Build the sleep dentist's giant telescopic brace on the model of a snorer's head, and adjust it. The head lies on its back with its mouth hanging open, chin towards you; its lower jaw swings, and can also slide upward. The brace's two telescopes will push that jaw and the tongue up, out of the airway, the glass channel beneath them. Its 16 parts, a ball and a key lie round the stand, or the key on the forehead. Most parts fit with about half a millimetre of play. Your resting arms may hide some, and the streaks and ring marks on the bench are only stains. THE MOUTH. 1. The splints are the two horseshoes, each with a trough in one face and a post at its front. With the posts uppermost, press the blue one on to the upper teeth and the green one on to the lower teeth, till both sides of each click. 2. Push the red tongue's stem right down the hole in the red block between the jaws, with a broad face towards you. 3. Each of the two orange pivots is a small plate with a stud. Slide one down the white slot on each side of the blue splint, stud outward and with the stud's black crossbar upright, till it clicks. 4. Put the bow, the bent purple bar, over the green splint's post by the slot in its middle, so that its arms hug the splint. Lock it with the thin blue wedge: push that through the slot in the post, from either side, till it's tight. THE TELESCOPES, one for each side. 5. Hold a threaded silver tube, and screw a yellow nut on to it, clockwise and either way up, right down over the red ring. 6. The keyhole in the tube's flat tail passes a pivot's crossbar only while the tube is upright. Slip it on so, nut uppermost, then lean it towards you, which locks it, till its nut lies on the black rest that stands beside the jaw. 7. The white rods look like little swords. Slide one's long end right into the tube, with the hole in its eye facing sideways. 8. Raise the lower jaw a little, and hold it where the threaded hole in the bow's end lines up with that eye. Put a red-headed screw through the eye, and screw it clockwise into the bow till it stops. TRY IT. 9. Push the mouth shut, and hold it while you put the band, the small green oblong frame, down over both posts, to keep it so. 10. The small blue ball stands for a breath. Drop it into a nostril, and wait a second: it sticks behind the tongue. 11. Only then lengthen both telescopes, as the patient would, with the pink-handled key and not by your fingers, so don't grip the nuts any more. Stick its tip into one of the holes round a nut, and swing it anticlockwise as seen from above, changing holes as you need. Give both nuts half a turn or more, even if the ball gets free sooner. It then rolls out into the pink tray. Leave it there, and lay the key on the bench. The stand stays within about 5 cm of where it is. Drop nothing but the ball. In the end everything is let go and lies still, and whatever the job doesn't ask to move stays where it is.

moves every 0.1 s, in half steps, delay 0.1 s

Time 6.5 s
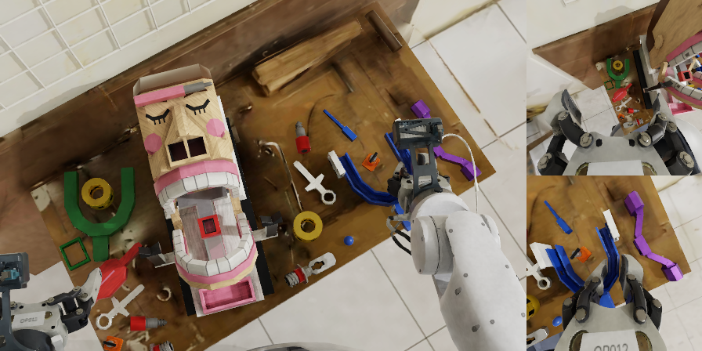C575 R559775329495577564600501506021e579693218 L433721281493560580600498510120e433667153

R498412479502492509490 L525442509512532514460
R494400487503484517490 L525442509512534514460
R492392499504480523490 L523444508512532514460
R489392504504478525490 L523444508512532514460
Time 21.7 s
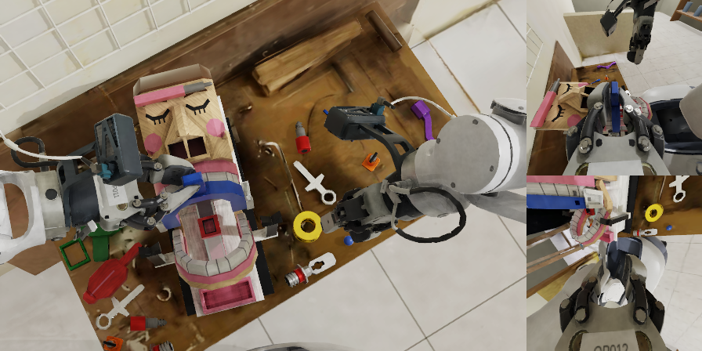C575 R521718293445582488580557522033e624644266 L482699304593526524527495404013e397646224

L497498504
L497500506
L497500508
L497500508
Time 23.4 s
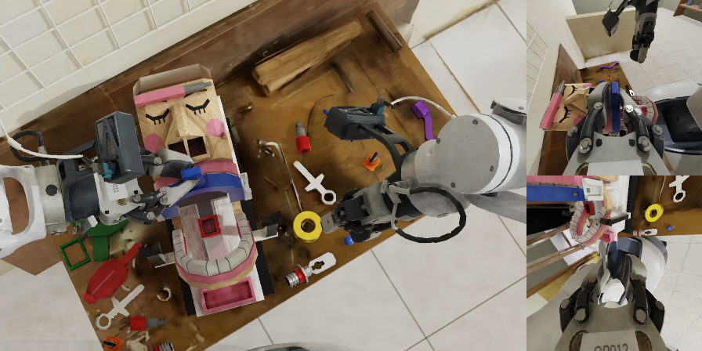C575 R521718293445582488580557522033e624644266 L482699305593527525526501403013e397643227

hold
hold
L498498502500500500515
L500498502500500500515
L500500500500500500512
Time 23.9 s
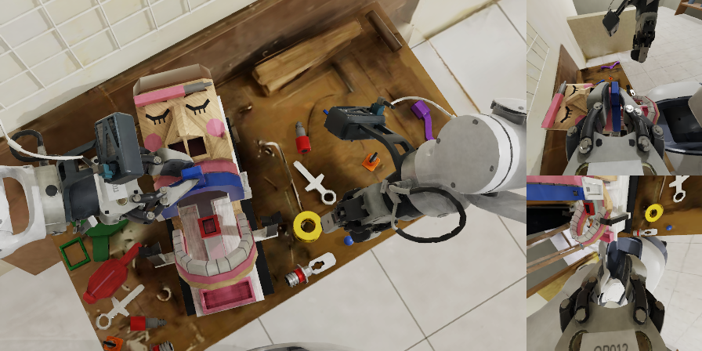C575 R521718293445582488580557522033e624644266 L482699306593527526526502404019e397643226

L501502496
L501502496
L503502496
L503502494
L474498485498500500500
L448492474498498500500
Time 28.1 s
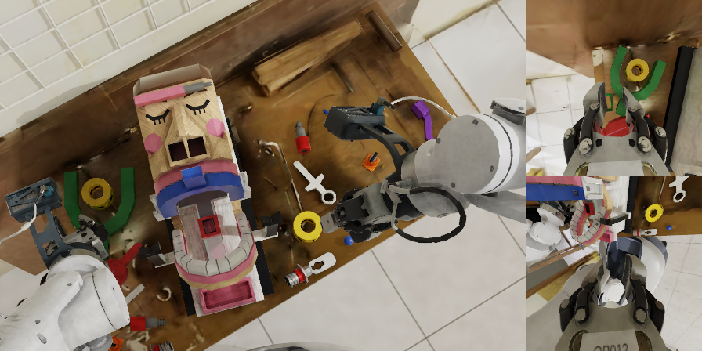C575 R521718293445582488580557522033e624644266 L427765303470576558590501545026e414670212

L504512499
L507508497
L511504498
L510502500
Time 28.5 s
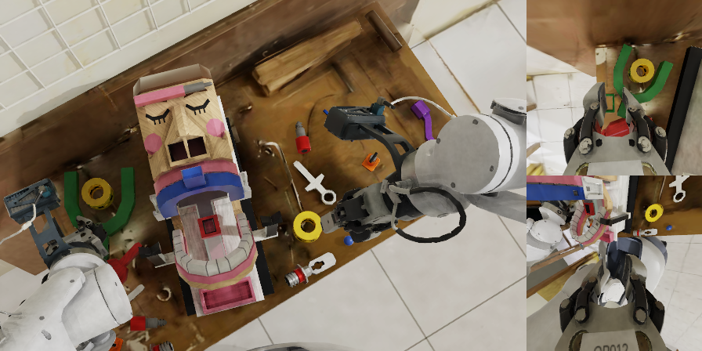C575 R521718293445582488580557522033e624644266 L426767303468577556588502547026e416671212

L510502500
L511502498
L511502498
L510502500
L508504499
L511504498
L510502500
L510502500
L510502500
L510502500
L510516510
L509528520499500496500
L502528521
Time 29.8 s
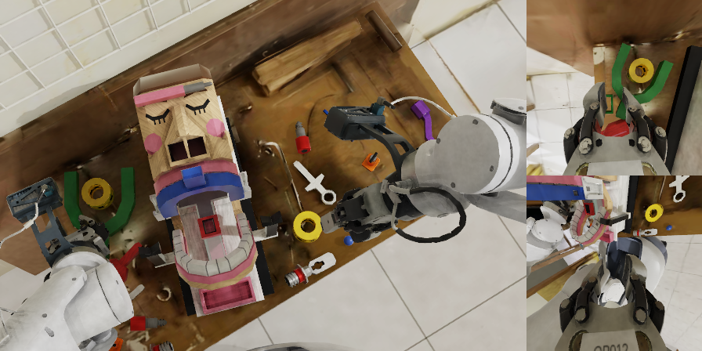C575 R521718293445582488580557522033e624644266 L426769304469577556588501547026e417672213

L499520516
L500516512
L500514510
L500512510
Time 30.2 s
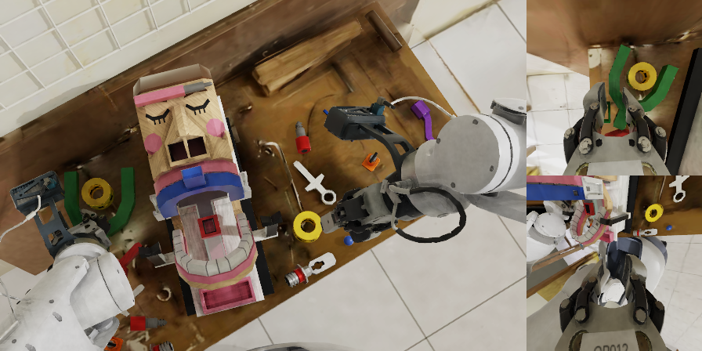C575 R521718293445582488580557522033e624644266 L425773308469577555588501547026e422673217

L500512510
L500510510
L501510508
L501510508
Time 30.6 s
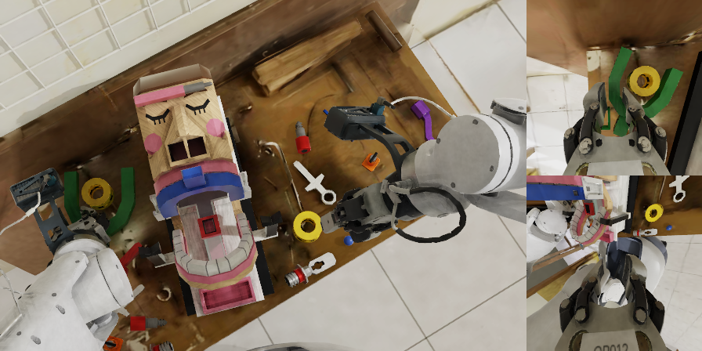C575 R521718293445582488580557522033e624644266 L425775309469577555588501547026e424673219

L503506507
L504502503
L506500501
L508500501
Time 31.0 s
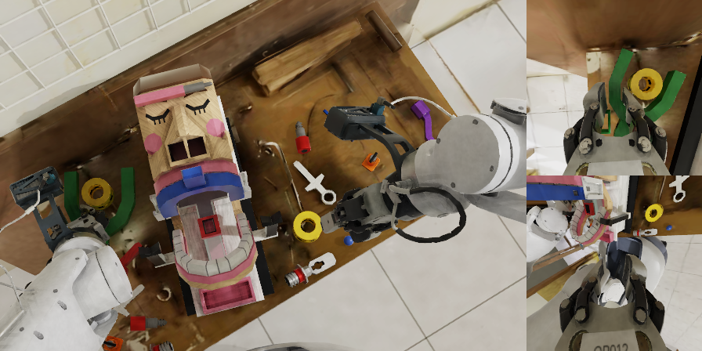C575 R521718293445582488580557522033e624644266 L424776310469577555588501547026e425673220

L506500501
L506500501
L506500501
L506500501
L506500501
L506500501
L504500501
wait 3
L502500500500502498482
L502500500500502498482
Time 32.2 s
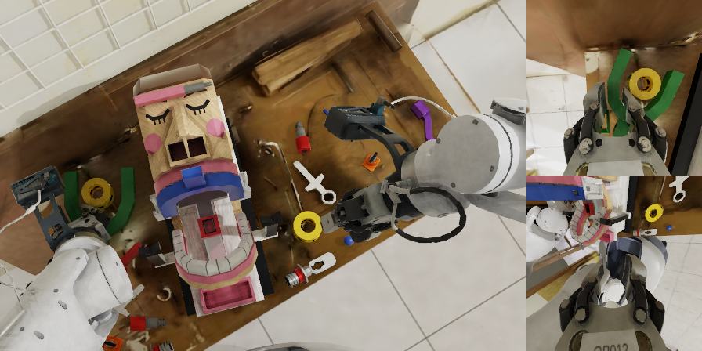C575 R521718293445582488580557522033e624644266 L425776310470577556588500547024e425673220

L496500497500500500486
L494502497500498502486
L494502497500500502486
L497502495
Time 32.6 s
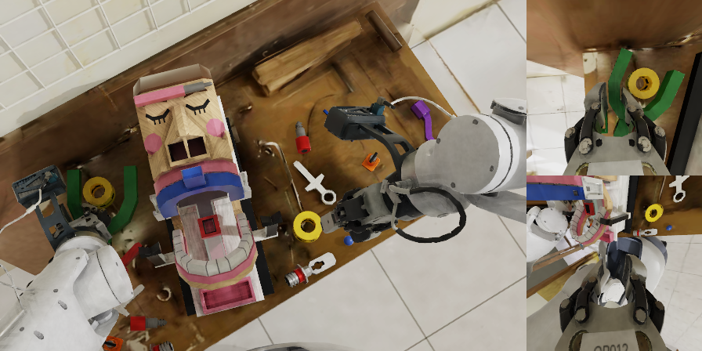C575 R521718293445582488580557522033e624644266 L425776310471577556588500547023e425673220

L496502497
L495502495
L495502495
L495502495
L495502495
L495502495
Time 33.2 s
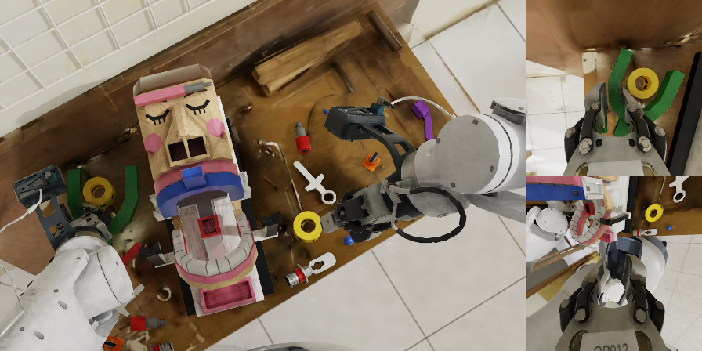C575 R521718293445582488580557522033e624644266 L426776310471577556589500546023e425673220

L496502497
L496502497
L496502497
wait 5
R465474493496502501493 L504470489
R430448485489504502493 L511442476500498498490
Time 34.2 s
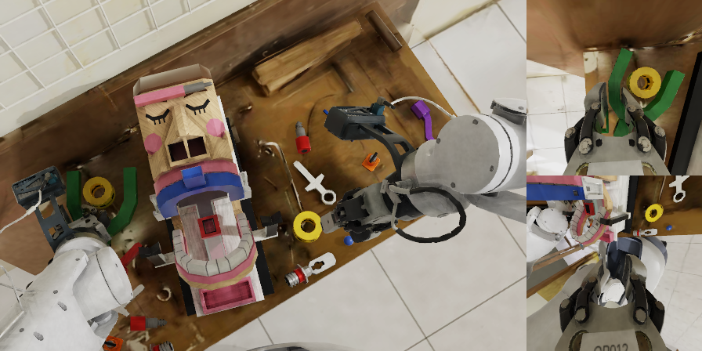C575 R521717293445582487580557521032e623644267 L425775309470577556588501547023e424673219

R417442485491504502495 L521436475500500488490
R429454489494504501500 L524444478500500480490
R435462488492506501500 L515448483502498480490
R433464486492506501500 L513454484502498478490
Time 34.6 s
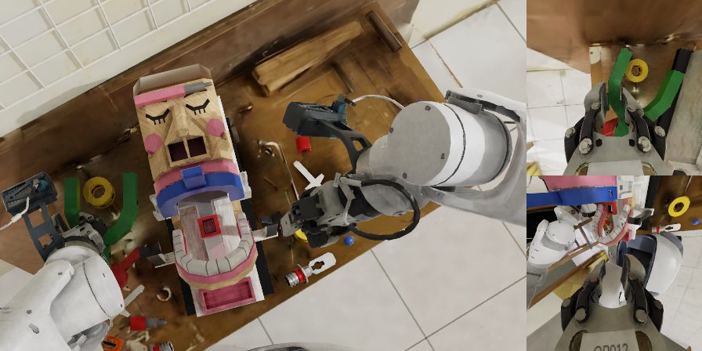C575 R506708290444581484580558514026e616647273 L428765304476580555588494547022e413669211

R433466486492508501500 L513460484500498476490
R435468486492508501500 L509464485498498475490
R434472484492508501500 L510462488498498475490
R432474483490510498500 L510462488500498476490e478488463
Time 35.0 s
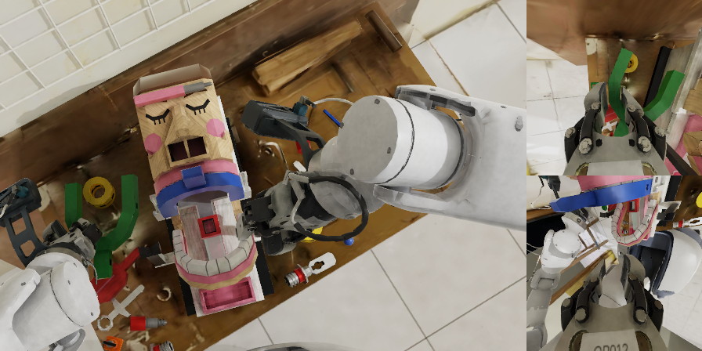C575 R492701287443580482581559504026e605651280 L431757300491584554585478549022e406665204

R434474482490510498500 L510462488500498476490e482488464
R438476483492510499500 L511462486498496475490
R439478481492512497500 L508458487498498475490
R440478481492510497500e443468534 L510458490498498477490
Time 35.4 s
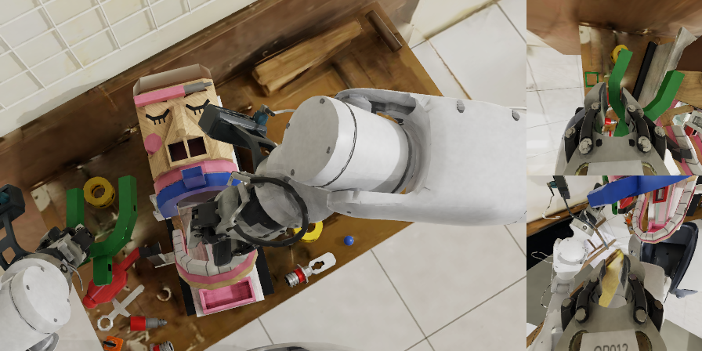C575 R480696283441579481581559493026e595650285 L433751297504585552580466550022e402662199

R441476479494510497500 L508458487496498477490
R437474480494512497500 L514456488494500477490
R438474474492512497500e438488519 L510456490494500479490
R439472477494512497500 L512454492494498479490
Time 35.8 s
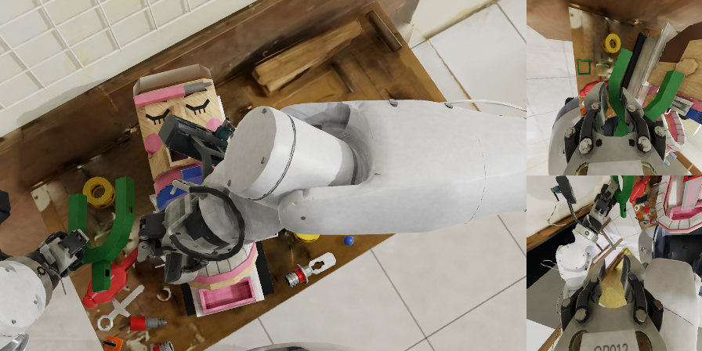C575 R466691277442579481581555481026e582647290 L436743293519586548572454553022e397657195

R437472476494512499500 L512452490492498478490
R438468474492512501500 L514452488492500478490
R464480485496508501500e465460514 L515442484488500479490
R486492497e489450516 L520434481484498479490
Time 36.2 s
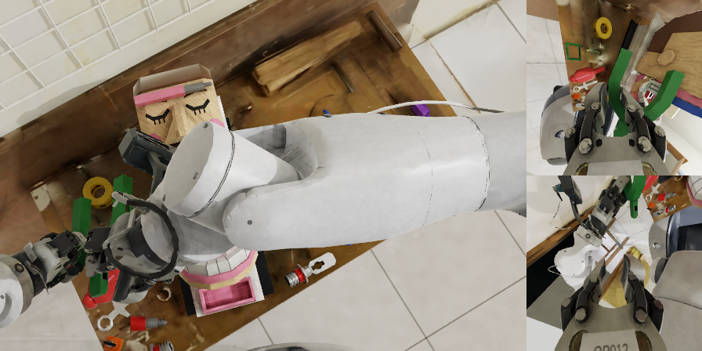C575 R456686273441579482580554472026e572645292 L439735289531585542565449557022e394654193

R503502505 L514444492488498486490
L511442494488500488490
Re499464508 L512436488482498487490
Re496454509 L511432494486498489490e491486506
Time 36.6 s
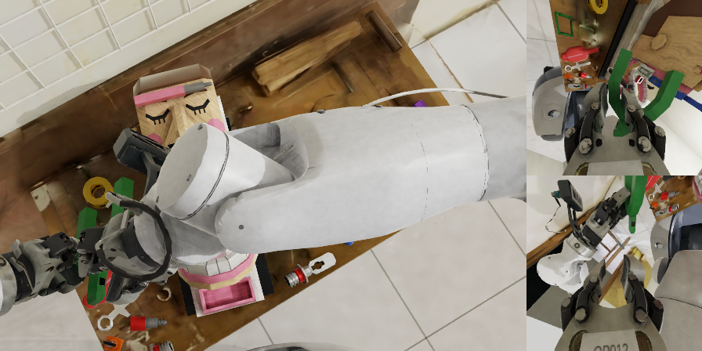C575 R455686273440578482579554472026e572638294 L443723285542586530557450565022e392650193

L506460501493500495490
L502466502494500497490
Re495472505 L500464500492498499490
Re495466505 L499460504
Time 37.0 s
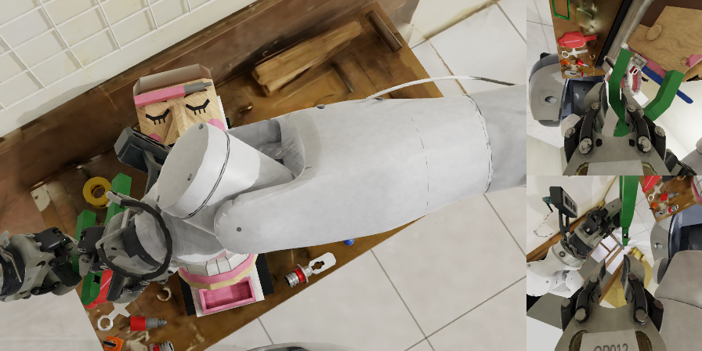C575 R455686273440578482579554472026e571633295 L443716283544587524555453569022e391648194

L501466504496500499490
L500472500
L502476502498500498490e488478510
Re493474503 L500480500496500497490e488476510
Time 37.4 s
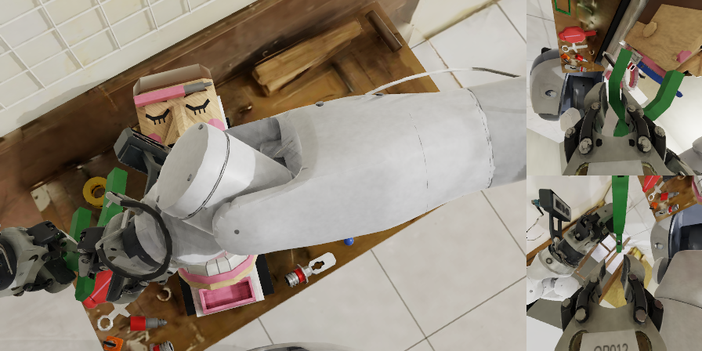C575 R455686273441579483580554472026e571628296 L444711283545587522554454571022e389646196

Re493470503 L498484502
L500484500498500500490
L502482498496498499490
L502486502
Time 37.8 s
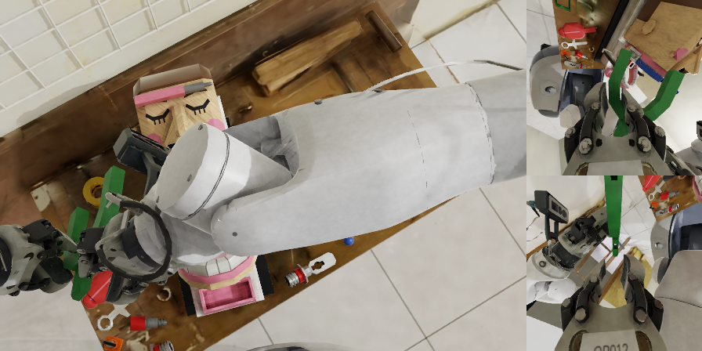C575 R455686273441579483580554472026e571625296 L443709283544587520554456572022e388643197

Re496486501 L501490506e493484507
Re496486501 L501494504e493484507
hold
hold
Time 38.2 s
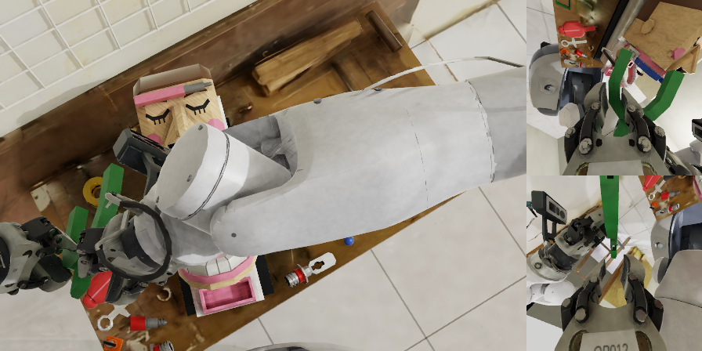C575 R455686273441579483579554472026e570624296 L443708283544587519554457572022e387641197

hold
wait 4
R491512496
R483522495500500498500
R483526495
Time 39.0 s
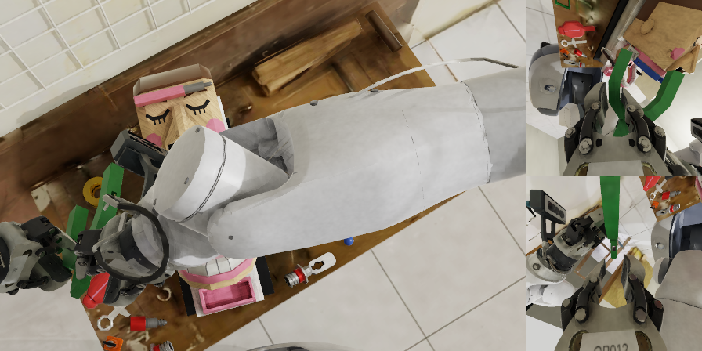C575 R454687272441579483580554473026e569624296 L443707283545587520554456572022e387641198

R488520500
R490516500
R490514500e484496499
R492514499e484496499
